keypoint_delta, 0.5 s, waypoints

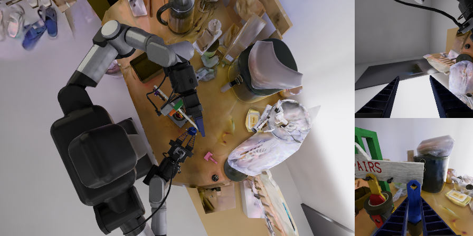R 77 1107 4, 53 3 84, 84 1 -54, 24. L 88 827 3, 28 27 -92, -8 96 26, 64. Camera 1347, 1 100 6, 100 -1 0

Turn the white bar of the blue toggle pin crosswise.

R510500511519499488479499514 L500500500500504501500496499
